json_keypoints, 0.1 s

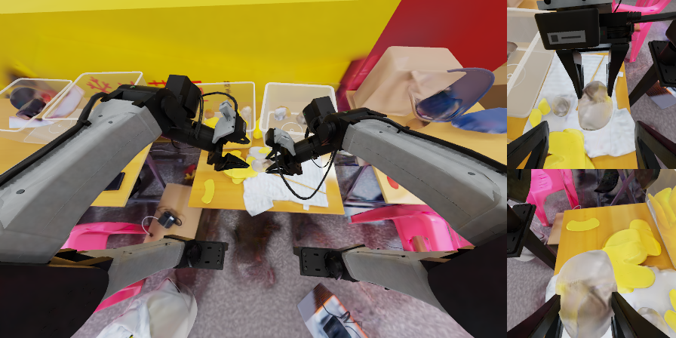R 264 -13 120, -9 80 -60, 99 2 -12, 41. L 268 57 182, 3 -81 -58, -100 -5 1, 76. Camera 57 10 509, 44 6 -90, 5 -100 -4
{"right": {"points": [274.8, -109.1, 191.3, 233.7, -14.1, 123.3, 294.6, -12.7, 116.3]}, "left": {"points": [263.6, 154.7, 251.5, 220.0, 54.9, 182.0, 315.4, 59.4, 181.3]}}

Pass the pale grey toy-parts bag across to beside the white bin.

{"right": {"points": [275.7, -102.6, 216.3, 242.3, -6.1, 147.3, 298.8, -3.7, 146.4]}, "left": {"points": [263.4, 154.7, 251.4, 219.7, 54.8, 181.9, 315.6, 59.3, 181.4]}}
